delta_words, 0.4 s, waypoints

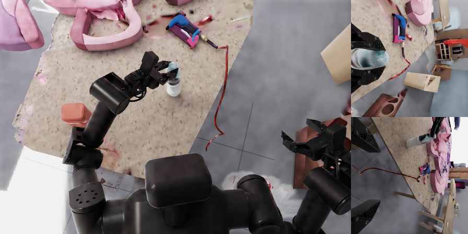R 430 889 253, -33 59 74, 91 -2 42, 103. L -19 946 527, 61 53 59, 70 -1 -72, 37. Camera 1209, -1 95 31, 100 1 0

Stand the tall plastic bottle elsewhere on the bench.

L left 198 down 21 away 4 tipnear 1 ccw 5 tipright 1 close 16
